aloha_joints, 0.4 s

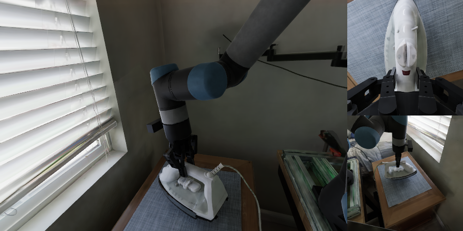R joints -207 -79 131 -130 -91 -5, 388 -51 161, -19 7 -98, -36 -93 0, 31. Camera 269 344 500, 33 -87 -37, -94 -32 -8
[-3.607, -1.384, 2.289, -2.270, -1.590, -0.091, 0.36]

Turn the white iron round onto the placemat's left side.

[-3.397, -1.390, 2.314, -2.353, -1.717, -0.812, 0.00]
